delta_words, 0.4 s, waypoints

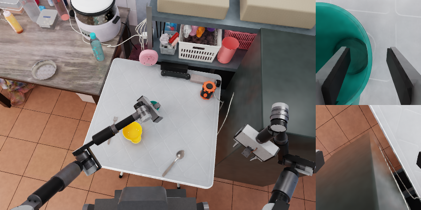R 400 986 255, -5 100 -4, -74 -1 68, 82. L 9 1222 559, 29 91 31, 61 8 -79, 30. Camera 1313, 1 90 44, 100 -2 0

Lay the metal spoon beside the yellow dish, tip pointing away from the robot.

R close 1 L left 13 up 47 near 19 tipnear 1 close 1
